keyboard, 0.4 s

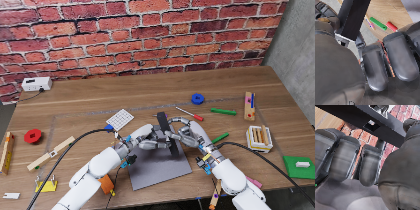R 39 674 456, -99 6 10, -11 -24 -96, 37, tips -60 -142 231, -56 -187 232, -26 -147 132, -5 -150 127, 11 -158 120. L 48 734 441, 89 42 -19, 9 26 96, 25, tips -71 151 216, -71 184 216, -34 149 120, -14 153 120, 4 157 115. Camera 873, 0 76 65, 100 0 0

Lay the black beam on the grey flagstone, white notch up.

R> d12 r1 s1 z3 L> x25
